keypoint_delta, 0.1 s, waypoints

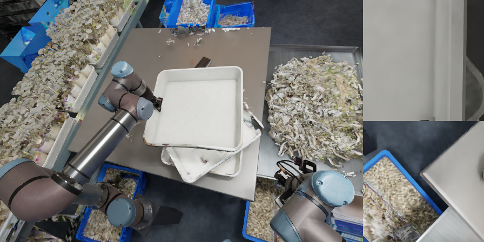R 196 806 98, -7 99 12, -51 -14 85, 55. L -320 792 506, 14 99 -2, -98 14 14, 11. Camera 1058, -21 86 46, 97 24 0

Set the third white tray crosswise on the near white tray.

R500500501502501494497500502 L531515479510499496488502495
